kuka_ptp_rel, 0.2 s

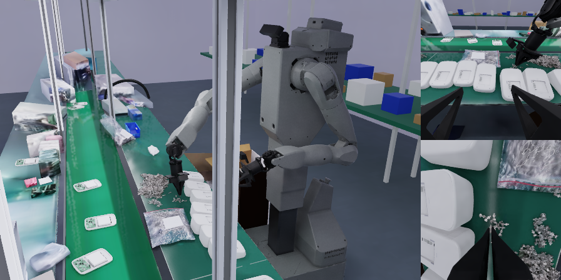R joints -64 -10 90 54 -14 -34 56, 652 103 37, -4 26 -97, 100 5 -3, 4. L joints -30 3 4 -125 4 26 1, 451 256 139, 93 1 -36, 1 -100 -1, 89. Camera 1057 1634 883, -32 -88 -34, -94 34 0

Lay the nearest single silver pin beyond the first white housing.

R: PTP_REL {A1 0.00, A2 2.62, A3 0.10, A4 -2.02, A5 -0.26, A6 -0.77, A7 0.69}
R: GRIP(0.0)
